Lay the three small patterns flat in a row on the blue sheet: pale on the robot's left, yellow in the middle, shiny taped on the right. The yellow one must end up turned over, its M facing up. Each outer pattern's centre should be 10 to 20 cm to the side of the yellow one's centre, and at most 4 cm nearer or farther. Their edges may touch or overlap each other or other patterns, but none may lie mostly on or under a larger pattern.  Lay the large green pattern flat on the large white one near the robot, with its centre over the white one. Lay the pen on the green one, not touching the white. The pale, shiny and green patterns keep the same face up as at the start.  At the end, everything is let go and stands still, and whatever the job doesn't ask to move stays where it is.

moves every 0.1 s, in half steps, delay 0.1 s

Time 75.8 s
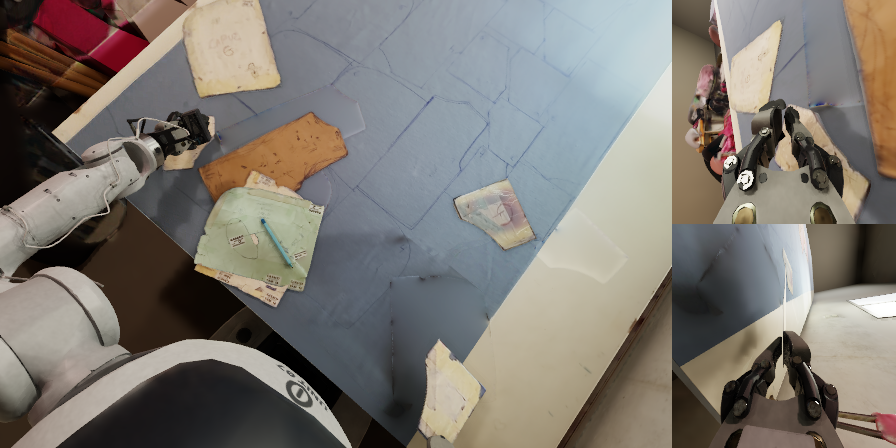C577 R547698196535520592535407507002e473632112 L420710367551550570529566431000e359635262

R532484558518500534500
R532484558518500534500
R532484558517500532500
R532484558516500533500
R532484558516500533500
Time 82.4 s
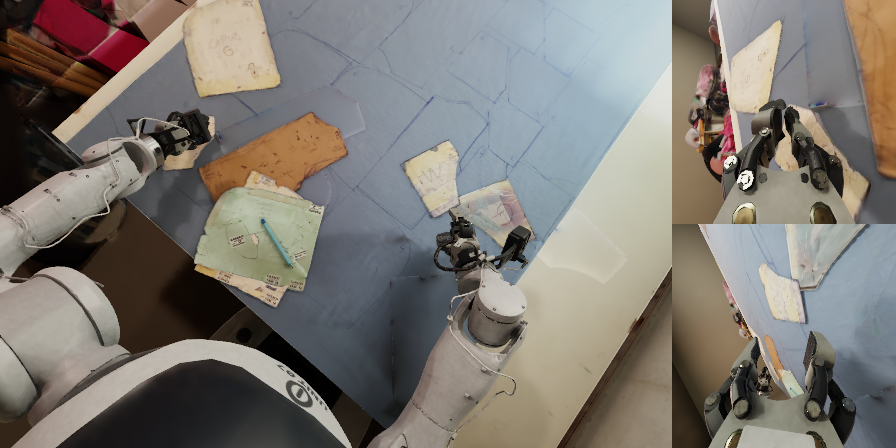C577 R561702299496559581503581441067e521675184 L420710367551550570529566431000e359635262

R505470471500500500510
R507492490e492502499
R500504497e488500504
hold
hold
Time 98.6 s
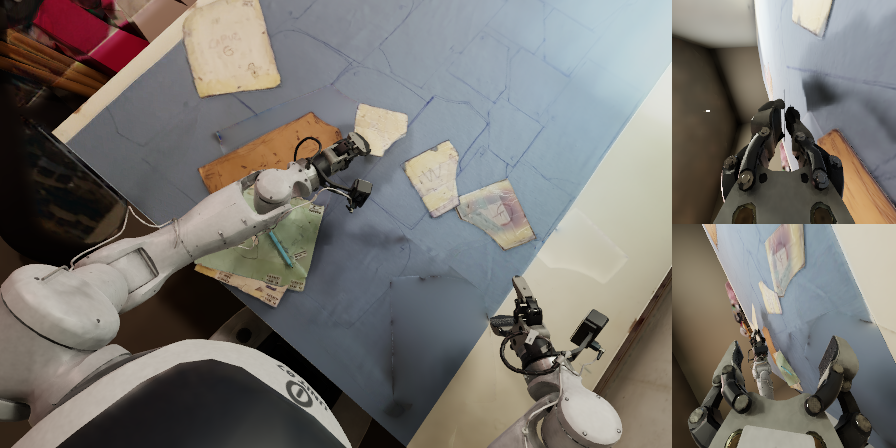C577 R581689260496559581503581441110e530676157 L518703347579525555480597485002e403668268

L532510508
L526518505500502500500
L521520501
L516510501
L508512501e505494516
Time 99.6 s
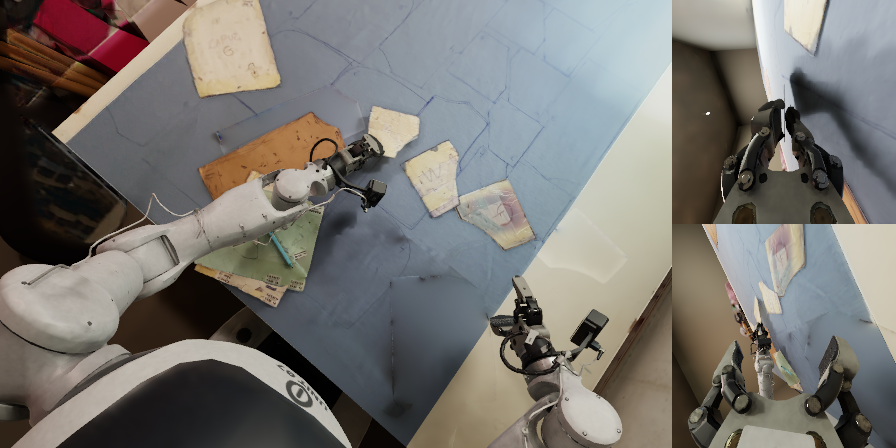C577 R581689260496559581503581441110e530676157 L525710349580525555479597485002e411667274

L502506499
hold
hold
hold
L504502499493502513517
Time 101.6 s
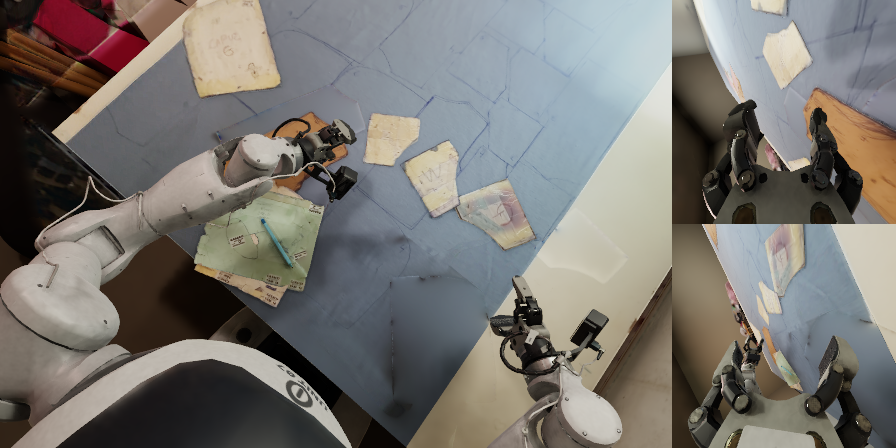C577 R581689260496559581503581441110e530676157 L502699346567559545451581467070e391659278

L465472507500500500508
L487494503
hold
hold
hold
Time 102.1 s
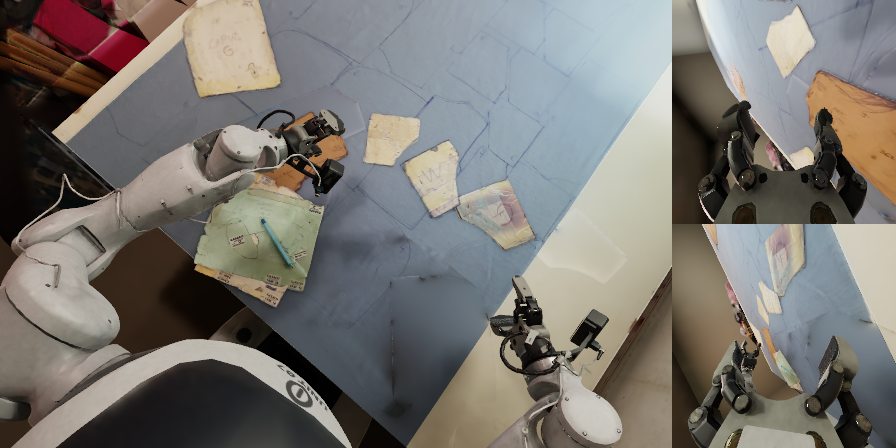C577 R581689260496559581503581441110e530676157 L496694347567559545451581467080e386656278

hold
hold
hold
hold
hold
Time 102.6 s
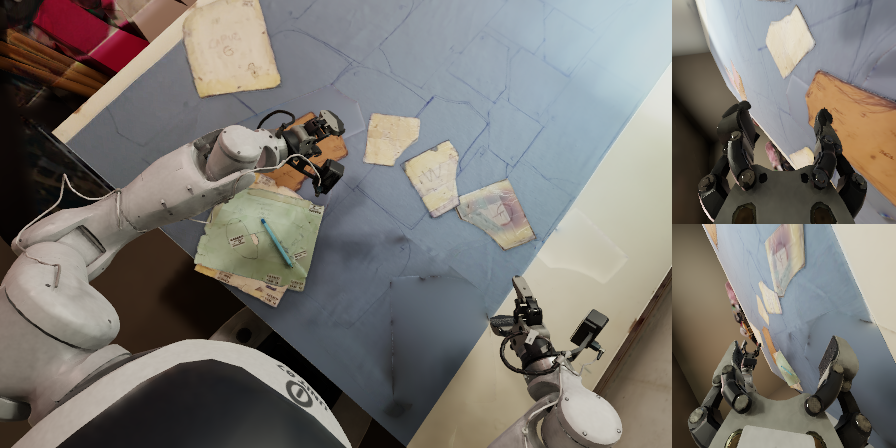C577 R581689260496559581503581441110e530676157 L496694347567559545451581467080e386656278

hold
hold
hold
hold
hold
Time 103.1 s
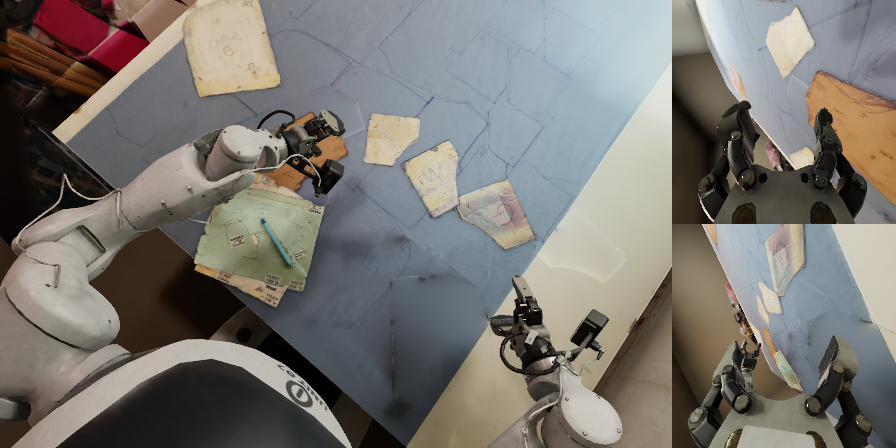C577 R581689260496559581503581441110e530676157 L496694347567559545451581467080e386656278

done
